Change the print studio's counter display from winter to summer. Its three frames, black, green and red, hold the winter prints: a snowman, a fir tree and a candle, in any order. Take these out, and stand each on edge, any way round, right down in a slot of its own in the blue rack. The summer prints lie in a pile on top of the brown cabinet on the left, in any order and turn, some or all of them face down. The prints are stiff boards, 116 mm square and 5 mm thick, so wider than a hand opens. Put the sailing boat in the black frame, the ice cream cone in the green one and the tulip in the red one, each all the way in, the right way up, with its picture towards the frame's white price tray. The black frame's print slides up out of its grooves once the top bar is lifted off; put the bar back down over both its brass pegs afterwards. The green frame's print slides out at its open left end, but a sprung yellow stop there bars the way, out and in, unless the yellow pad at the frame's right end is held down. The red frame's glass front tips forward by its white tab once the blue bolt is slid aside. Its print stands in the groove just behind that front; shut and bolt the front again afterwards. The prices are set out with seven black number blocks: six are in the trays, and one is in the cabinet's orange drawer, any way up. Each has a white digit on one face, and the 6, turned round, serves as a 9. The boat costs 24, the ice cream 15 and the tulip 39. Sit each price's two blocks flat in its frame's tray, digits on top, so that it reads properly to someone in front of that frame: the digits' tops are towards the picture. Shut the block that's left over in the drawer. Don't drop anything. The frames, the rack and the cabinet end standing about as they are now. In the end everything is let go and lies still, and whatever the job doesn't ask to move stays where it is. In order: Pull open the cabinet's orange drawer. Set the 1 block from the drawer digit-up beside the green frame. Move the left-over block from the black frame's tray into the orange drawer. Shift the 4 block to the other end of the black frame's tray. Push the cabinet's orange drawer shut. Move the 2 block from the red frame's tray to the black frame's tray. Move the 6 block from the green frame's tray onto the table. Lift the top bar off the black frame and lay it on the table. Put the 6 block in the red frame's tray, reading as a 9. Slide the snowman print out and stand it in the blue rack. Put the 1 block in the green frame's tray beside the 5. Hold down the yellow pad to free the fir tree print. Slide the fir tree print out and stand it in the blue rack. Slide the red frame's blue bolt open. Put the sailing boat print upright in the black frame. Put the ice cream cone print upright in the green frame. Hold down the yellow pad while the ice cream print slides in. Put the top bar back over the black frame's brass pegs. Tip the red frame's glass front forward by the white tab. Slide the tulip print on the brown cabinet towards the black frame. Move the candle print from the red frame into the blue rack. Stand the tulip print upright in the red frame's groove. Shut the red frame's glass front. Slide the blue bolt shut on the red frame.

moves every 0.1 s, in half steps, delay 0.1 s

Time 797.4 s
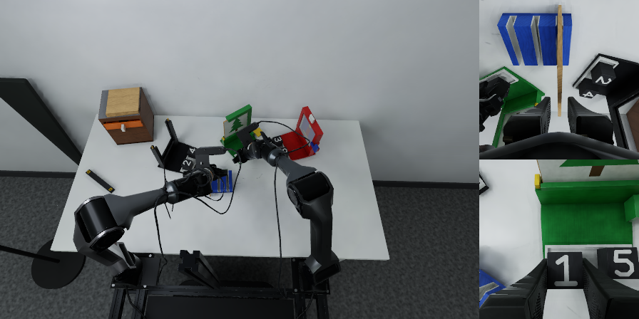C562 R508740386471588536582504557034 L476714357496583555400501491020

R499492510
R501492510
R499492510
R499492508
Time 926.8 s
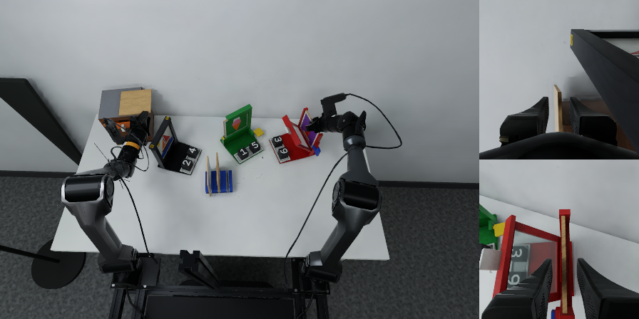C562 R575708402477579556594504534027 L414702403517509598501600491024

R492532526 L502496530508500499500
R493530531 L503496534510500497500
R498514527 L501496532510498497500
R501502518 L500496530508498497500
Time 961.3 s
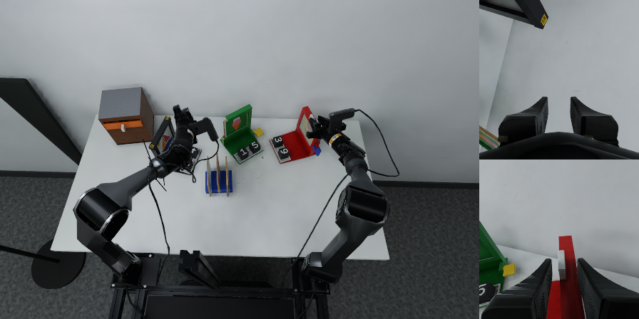C562 R574702401467538587594508532028 L461690395489539591466412534026

R516488447507542491500
R517494449500544488500
R516498447494544487500
R519510439477532481500
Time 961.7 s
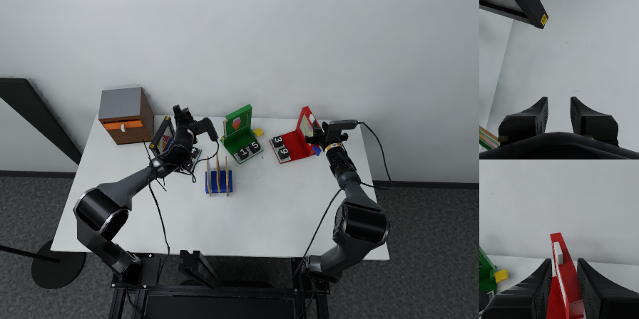C562 R576699392492536593600505507028 L461690395489539591466412534026

R520520430460522476500
R517532425443500468500
R515538423430482462500
R510536432442468476500
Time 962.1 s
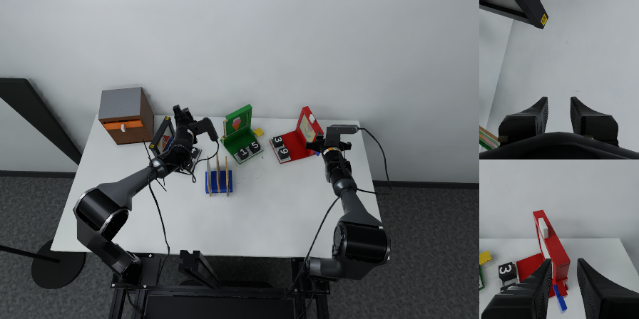C562 R579701382505555583600494498028 L461690395489539591466412534026

R503534439454462493500
R499532450475460508500
R496528458488460516500
R493526469501462518500
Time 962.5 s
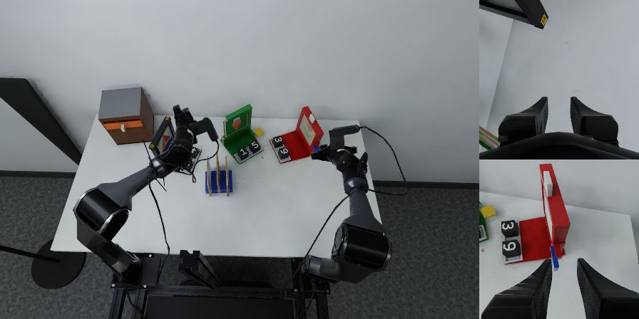C562 R582706374494572569599494515028 L461690395489539591466412534026

R490532473507462519500
R484540486506470513500
R480540499507476509500
R476540514505484505500
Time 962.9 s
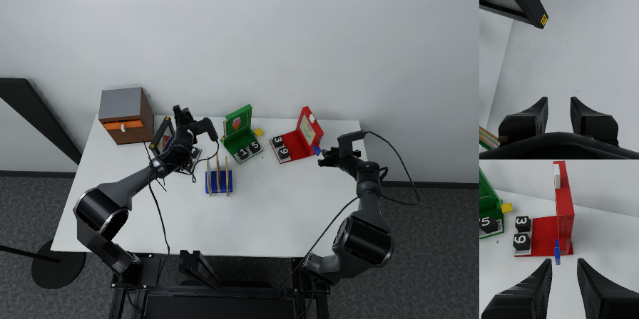C562 R583711373476567570596504529028 L461690395489539591466412534026

R475540520502486502500
R478530513500490500500
R484518504499492496500
R490508498499494496500
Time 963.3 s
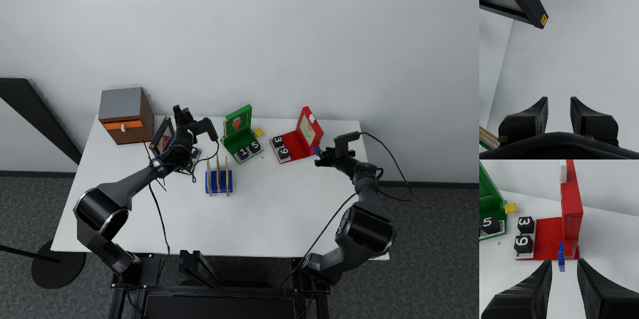C562 R581715376473566570595506532028 L461690395489539591466412534026

R491506495499494496500
R491506495499494496500
R491504495499492496500
R493504495500494498500
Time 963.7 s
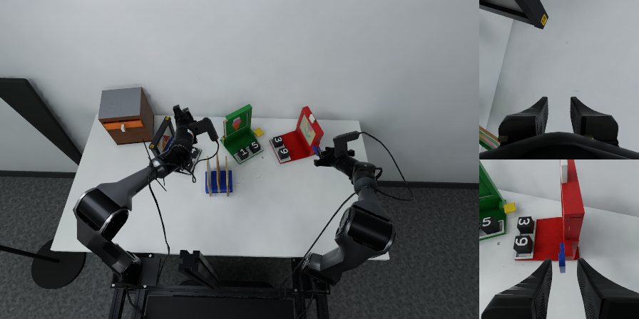C562 R581715376473566570595505532028 L461690395489539591466412534026

R493504495
R493504495
R495504495
R495502497
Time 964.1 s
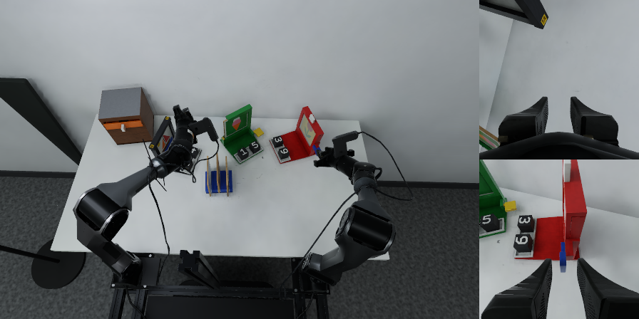C562 R580715376473567569594504533028 L461690395489539591466412534026

R496500499
hold
hold
hold
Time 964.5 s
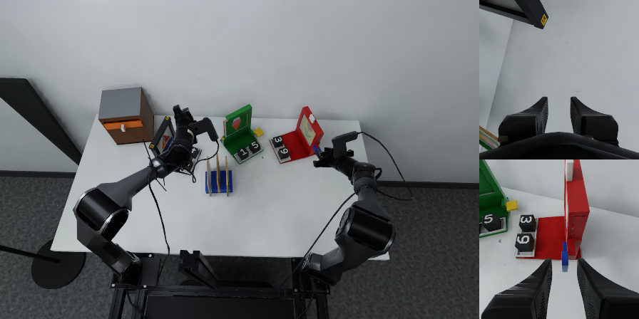C562 R580716376472567569594504534028 L461690395489539591466412534026

hold
R497510509 L483496478494496487540
R497518519 L465490457490494473540
R496524525 L433478419484486448529
R498522529502500498500 L409462392481480430510
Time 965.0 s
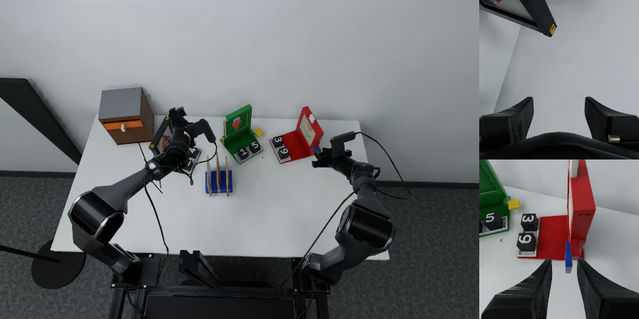C562 R578718376470567568593506536028 L457690391490544589458417536064

R506510525 L396456374486474419500
R509500519503502495500 L395458368491470414500
R510494515503504495500 L399460365499464415500
R510494511504504497500 L399458365506460416500
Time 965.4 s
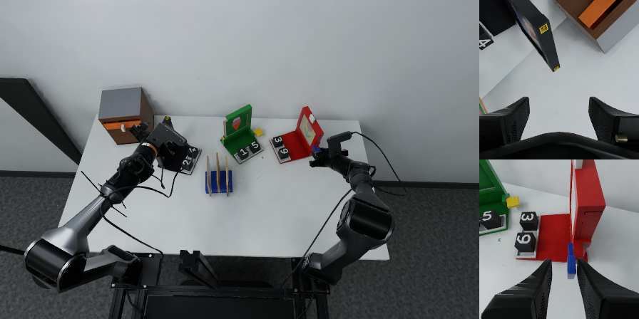C562 R577721378469568567593506537028 L437683371495555583420448530069

R510494511 L408460372511458426500
R510494511 L418462381517458435500
R509494509 L438472410515466453500
R507496505 L456482434513474468500
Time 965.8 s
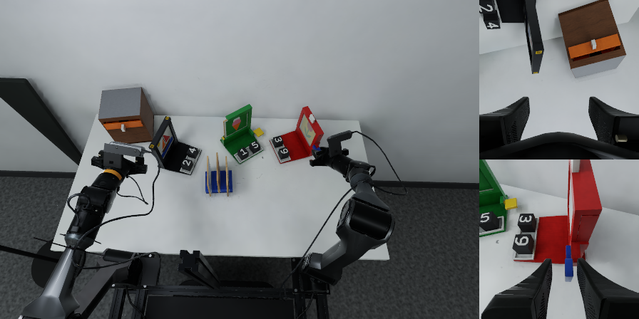C562 R578720379471567568593505536028 L419676350495552585401486503069

R504498501500502498472 L481486464510486482500
R502500500500500500472 L494490485505494493500
R500500500500500500486 L499492496
R498500500500500500493 L500492498
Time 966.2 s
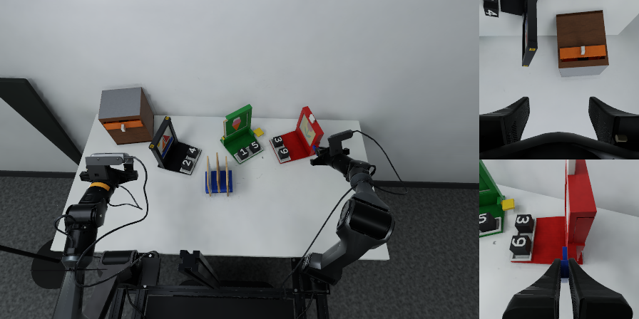C562 R579720380472567569594504535008 L415674344492550586400497493069

R498500500500500500493 L500490500
R500500500500500500493 L500490500
L500490500
L500492500
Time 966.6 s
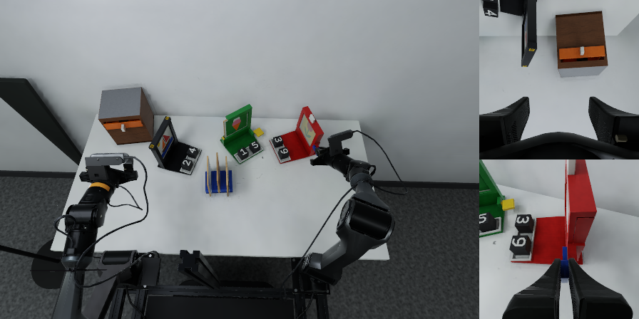C562 R579720380472567569594504535008 L415674343492550586400497492069

L500494500
L500494500
R497500509 L500496502
R494500515
